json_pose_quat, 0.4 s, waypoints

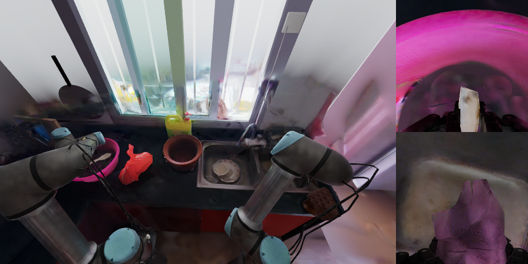R 539 -584 96, 0 0 -100, -97 -26 0, 80. L 423 762 201, -4 3 -100, 57 82 0, 25. Camera -99 0 1113, 70 3 -72, 5 -100 1
{"right": {"position": [0.539, -0.584, 0.096], "rotation": [0.001, 0.793, -0.609, -0.001], "gripper": 0.080}, "left": {"position": [0.423, 0.762, 0.201], "rotation": [0.024, -0.299, -0.954, -0.008], "gripper": 0.025}}

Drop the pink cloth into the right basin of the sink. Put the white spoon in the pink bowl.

{"right": {"gripper": 0.041}, "left": {"position": [0.421, 0.763, 0.179], "rotation": [0.027, -0.299, -0.954, -0.007], "gripper": 0.000}}
